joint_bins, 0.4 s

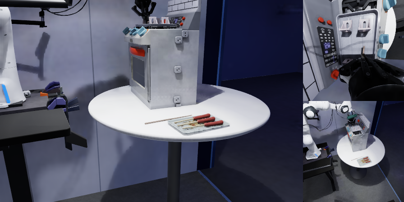R joints 10 12 -1 -99 -8 120 -66, 663 79 402, 18 -9 -98, -97 17 -19, 5. Camera 134 -1094 367, 41 86 -29, 90 -43 0

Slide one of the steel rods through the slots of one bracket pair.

121 123 128 123 145 135 103 0
